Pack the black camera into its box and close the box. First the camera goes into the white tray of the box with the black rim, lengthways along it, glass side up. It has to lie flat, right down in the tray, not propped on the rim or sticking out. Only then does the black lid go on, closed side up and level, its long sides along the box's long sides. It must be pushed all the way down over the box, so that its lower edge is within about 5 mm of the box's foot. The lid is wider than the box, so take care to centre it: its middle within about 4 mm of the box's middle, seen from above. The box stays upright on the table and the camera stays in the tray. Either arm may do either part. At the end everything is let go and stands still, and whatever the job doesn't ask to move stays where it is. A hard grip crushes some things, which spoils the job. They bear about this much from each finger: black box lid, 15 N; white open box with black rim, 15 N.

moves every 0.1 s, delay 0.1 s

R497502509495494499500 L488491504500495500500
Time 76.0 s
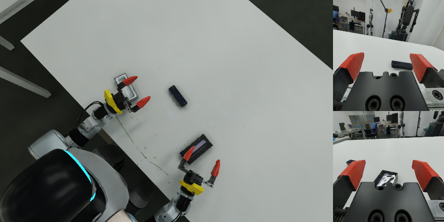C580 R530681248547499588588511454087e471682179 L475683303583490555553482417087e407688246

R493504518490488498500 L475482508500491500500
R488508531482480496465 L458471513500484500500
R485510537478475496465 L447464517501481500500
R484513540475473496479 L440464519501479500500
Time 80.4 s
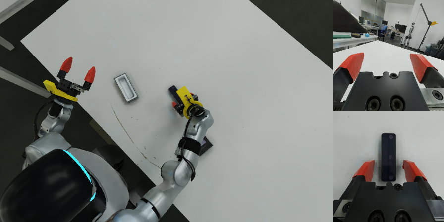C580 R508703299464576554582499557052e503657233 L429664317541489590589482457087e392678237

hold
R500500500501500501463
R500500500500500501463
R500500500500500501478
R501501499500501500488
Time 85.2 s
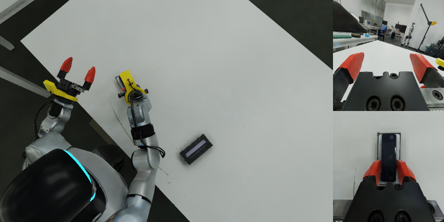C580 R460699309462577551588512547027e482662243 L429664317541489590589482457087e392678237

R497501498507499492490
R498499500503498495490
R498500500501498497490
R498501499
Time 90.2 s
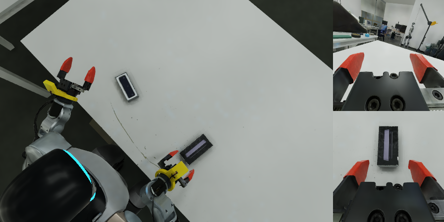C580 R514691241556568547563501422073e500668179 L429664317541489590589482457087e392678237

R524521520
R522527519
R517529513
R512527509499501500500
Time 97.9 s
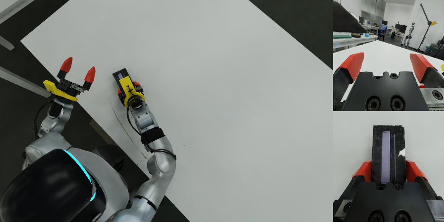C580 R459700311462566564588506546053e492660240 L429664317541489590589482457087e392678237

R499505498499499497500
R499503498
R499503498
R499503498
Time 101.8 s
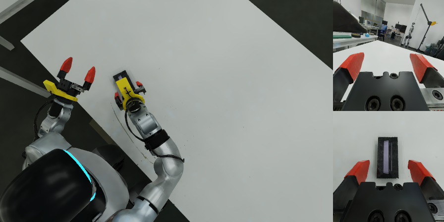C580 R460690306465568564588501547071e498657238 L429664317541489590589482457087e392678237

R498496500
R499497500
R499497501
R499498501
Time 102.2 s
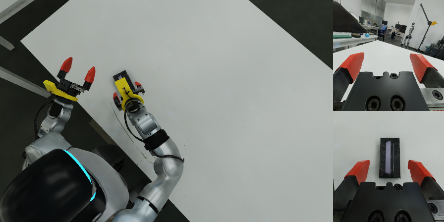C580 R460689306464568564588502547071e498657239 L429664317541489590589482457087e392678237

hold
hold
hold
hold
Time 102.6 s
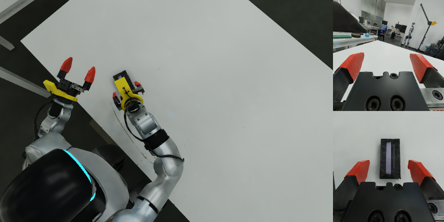C580 R459689306464568564588502547071e498657239 L429664317541489590589482457087e392678237

hold
hold
hold
hold
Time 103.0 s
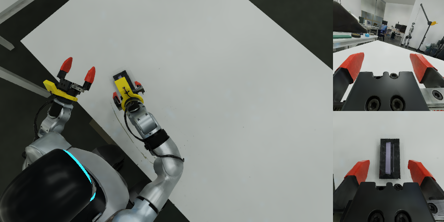C580 R460689306464568564588502547071e498657239 L429664317541489590589482457087e392678237

hold
hold
hold
hold
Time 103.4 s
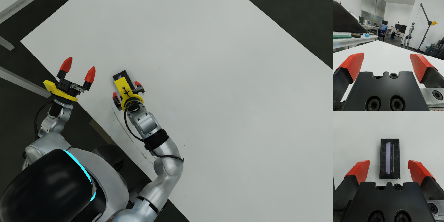C580 R460689306464568564588502547071e498657239 L429664317541489590589482457087e392678237

hold
hold
hold
hold
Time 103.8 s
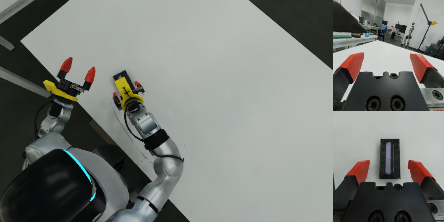C580 R460689306464568564588502547071e498657239 L429664317541489590589482457087e392678237

done
